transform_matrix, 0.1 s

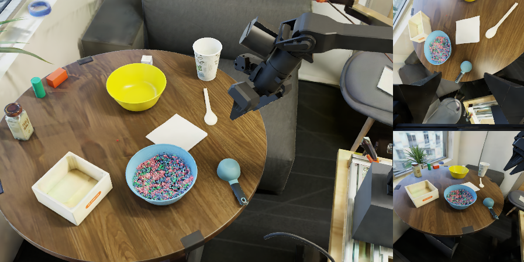R 411 40 201, 41 19 -89, -41 -83 -37, 86. Camera 319 749 928, 19 -64 -75, -96 -28 0
matrix: 0.812 -0.412 0.414 0.411 -0.520 -0.833 0.189 0.040 0.267 -0.369 -0.890 0.201; gripper: 0.086

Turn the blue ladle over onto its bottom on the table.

matrix: 0.724 -0.643 0.250 0.429 -0.690 -0.673 0.265 0.053 -0.002 -0.364 -0.931 0.162
